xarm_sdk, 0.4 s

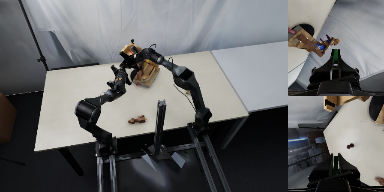R 403 124 271, 35 68 -64, -25 -59 -76, 14. L 361 129 280, 97 -20 -16, 25 58 77, 11. Camera -560 166 1146, 62 -12 -78, -18 -98 0
right.set_servo_cartesian([402.6, 123.9, 270.7, -130.1, -2.2, -25.3])
right.set_gripper_position(118)
left.set_servo_cartesian([360.7, 129.2, 280.0, 102.0, 37.9, 85.9])
left.set_gripper_position(98)

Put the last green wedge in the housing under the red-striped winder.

right.set_servo_cartesian([400.1, 117.0, 276.1, -130.1, -2.1, -25.3])
right.set_gripper_position(199)
left.set_servo_cartesian([360.7, 128.8, 280.4, 101.9, 37.7, 85.7])
left.set_gripper_position(0)
